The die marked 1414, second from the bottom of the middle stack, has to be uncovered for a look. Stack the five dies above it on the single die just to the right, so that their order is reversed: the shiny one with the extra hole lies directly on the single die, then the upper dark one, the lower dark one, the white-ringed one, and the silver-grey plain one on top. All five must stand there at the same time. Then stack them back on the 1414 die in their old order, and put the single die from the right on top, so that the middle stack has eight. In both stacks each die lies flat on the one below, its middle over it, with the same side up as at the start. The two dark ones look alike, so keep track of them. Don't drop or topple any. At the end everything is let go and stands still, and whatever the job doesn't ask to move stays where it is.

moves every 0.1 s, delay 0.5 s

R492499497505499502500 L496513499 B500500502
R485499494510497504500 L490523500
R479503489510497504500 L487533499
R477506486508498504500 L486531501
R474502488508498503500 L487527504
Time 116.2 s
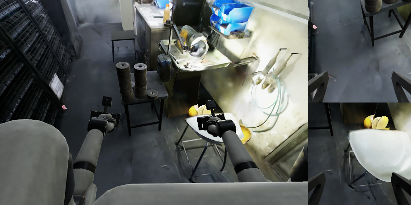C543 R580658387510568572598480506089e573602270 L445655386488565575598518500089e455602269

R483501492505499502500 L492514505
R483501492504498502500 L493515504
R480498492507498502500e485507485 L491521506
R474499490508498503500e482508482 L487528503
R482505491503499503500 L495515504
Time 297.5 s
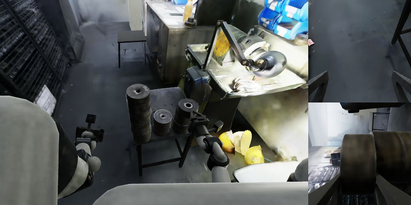C545 R548638371481504598501600496042e549617240 L420687376488566574598518500089e456596283

hold
hold
hold
hold
R500495499
R499490497
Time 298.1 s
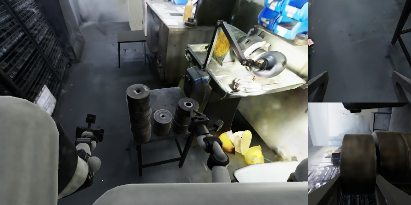C545 R548637371481503598501600497042e549617240 L420687376488566574598518500089e456596283

R500492497e504501496 Le501501500
R490492489
R480494479497499499490
R485500482497499498490e499500480 Le501501500
R481508482497499498490
R491513487496501498490e505500486 Le501501500
R484511481496501499490
R489509486497500499490e505499486 Le501501500
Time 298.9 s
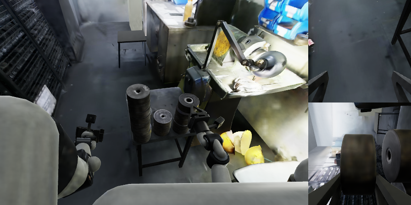C545 R546629370482499598499600501042e549617239 L420687376488566574598518500089e456596283

R484508484498499498490
R491509489498500498490e508499490 Le501501500
R484507483
R489506487e506499488 Le501501500
R481505482
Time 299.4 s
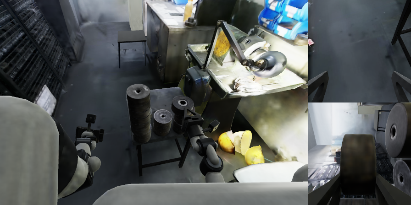C545 R538628364481500598499600500042e549616231 L420687376488566574598518500089e456596283

R487506487498499497490e508498490 Le501501500
R484505484
R491507489498500497490e510498492 Le501501500
R487518496
R492519499e507501504 Le501501500
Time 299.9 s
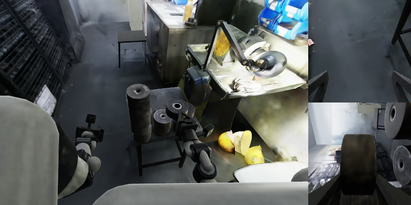C545 R531628359481501598499600499042e551615227 L420687376488566574598518500089e456596283

R495515499498499497490e511500504 Le501501500
R490517500
R489517503
R490524507
R494524510
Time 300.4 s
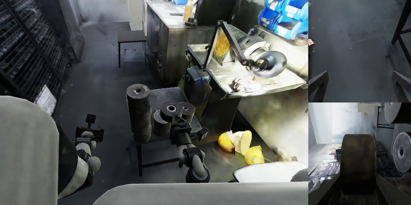C545 R525630355481501598499600499042e553615225 L420687376488566574598518500089e456596283

R498521512
R500514511
R500510509
R499507505
R499508503
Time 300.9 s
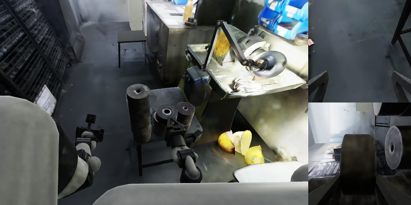C545 R521637357480502598499600498042e554615229 L420687376488566574598518500089e456596283

R499511503
R499512504
R499509502e504500505 Le501501500
R499508502
R498507503
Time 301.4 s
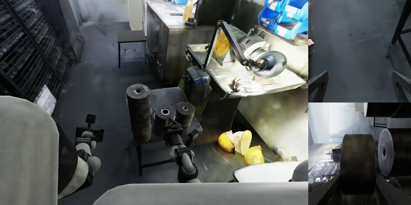C545 R520641362480502598499600498042e553616234 L420687376488566574598518500089e456596283

R499509502
R499509500
R500507499
R501504499
R501503499
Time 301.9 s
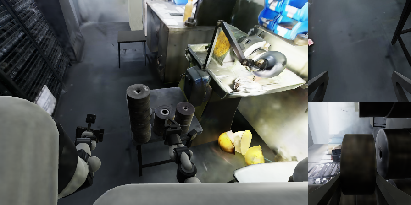C545 R520644364480502598499600498042e553616237 L420687376488566574598518500089e456596283

R501503499
R501504499
R500504499
R499504498
R500504498
R500502499
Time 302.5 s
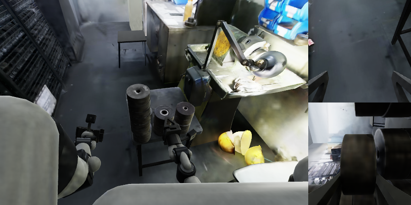C545 R519645364480502598500600498042e553616238 L420687376488566574598518500089e456596283

hold
hold
hold
R502503499
R503504499
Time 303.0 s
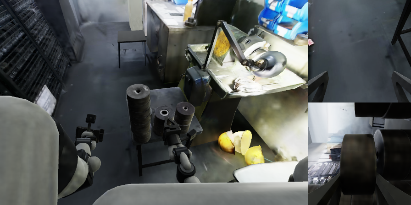C545 R520646364480502598501600498042e553616238 L420687376488566574598518500089e456596283

R503508499
R501512499
R499514497
R499512496
R500514495
R500517494
R500517494
R500516495496500500490
R500516495496500500490
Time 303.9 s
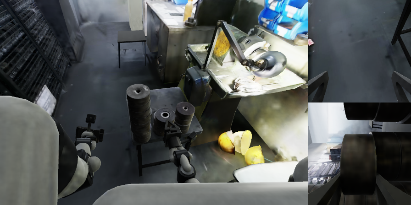C545 R521649364481501598501600499042e553616238 L420687376488566574598518500089e456596283

R500516495496500500490
R501516494495500500490
R500516494495500500490
R500515495495500499490
R500515495496499499490
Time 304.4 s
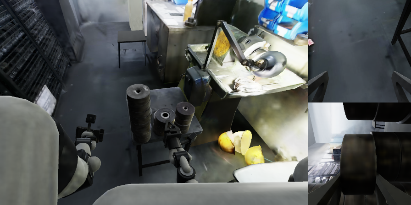C545 R521649364481498598501600502042e552616238 L420687376488566574598518500089e456596283

R500514495496499500490
R500514495496500499490
R501514494496500499540
R500513495496500499540
R500513494496500499539
R500512494497500500519
R500509495498500500506
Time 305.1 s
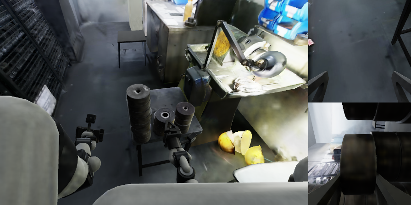C545 R521649364481498598500600502042e552616238 L420687376488566574598518500089e456596283

R501505497
R500505497
R500504498
R501501493
R502498488
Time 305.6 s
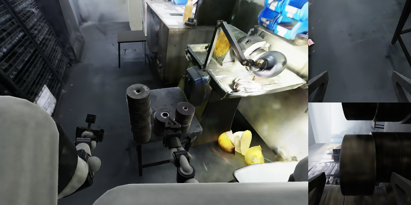C545 R521649364481499598500600501088e552616239 L420687376488566574598518500089e456596283

R502498486
R501497489
R501498491
R501499492
R501500492
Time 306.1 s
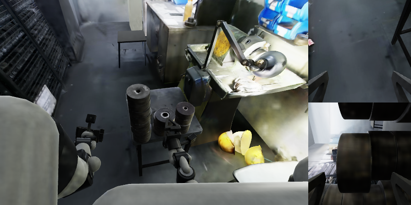C545 R521650362481500598500600500088e552616237 L420687376488566574598518500089e456596283

R500499492
R500499493
R500500496504499477500
R500500499508500455500
R500499500509499447500
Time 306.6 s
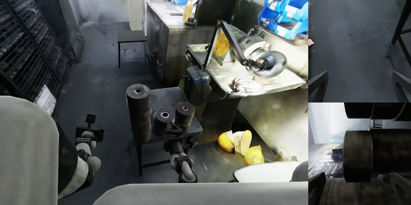C545 R521649358481500598500600500088e554616232 L420687376488566574598518500089e456596283

R501499502509499447500
R502498502510500447500e508500512
R500499502510500447500e504501511
R500499502509500447500
R502498503510500447500
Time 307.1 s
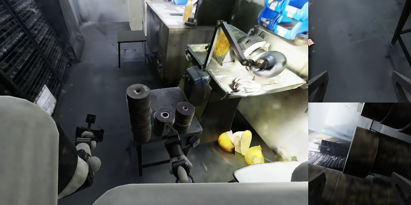C545 R521649355481500598539592507088e556616231 L420687376488566574598518500089e456596283

R503497503506500469500e499501503
R500501501501499491500e493502497
R499503499
R498498501
R498497502
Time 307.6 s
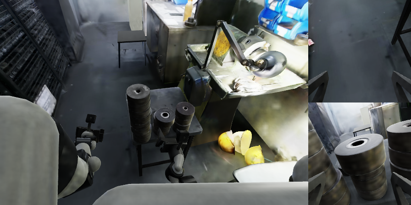C545 R521649355481500598597518518088e560615236 L420687376488566574598518500089e456596283

R498497502
R498499501
hold
hold
hold
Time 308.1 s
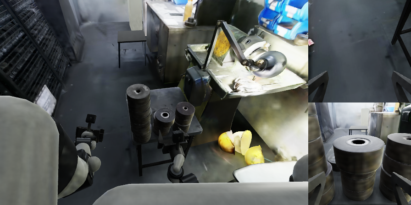C545 R522650355481501598598500519088e560615237 L420687376488566574598518500089e456596283

R499498507501500500481
R498497514501500500481
R497496516501500501490e479503505
R499496514e476503501
R499499509
R496503505
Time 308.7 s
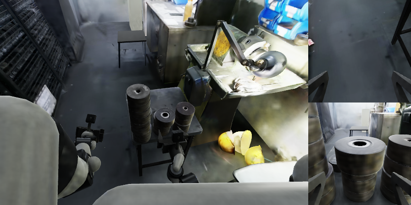C545 R521649355480501598598500520084e560615237 L420687376488566574598518500089e456596283

R498503507
R498504507e490501504
R498500511e490500507
R498499512
R496499515
